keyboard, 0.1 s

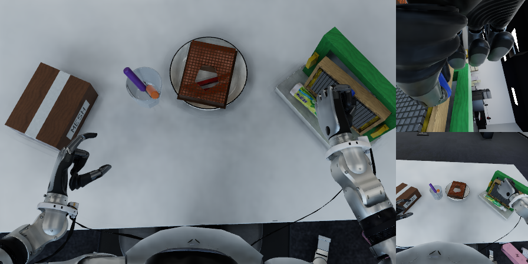R 286 770 273, 64 48 60, 68 2 -74, 16, tips 7 -78 134, 6 -107 134, 13 -74 87, 27 -78 83, 40 -81 75. L -195 822 170, 87 26 42, -41 -11 91, 57, tips -9 60 136, -10 133 133, 5 79 82, 19 82 79, 34 82 75. Camera 947, 0 97 25, 100 0 0

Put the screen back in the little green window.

R> w1 e1 x16 L> z2
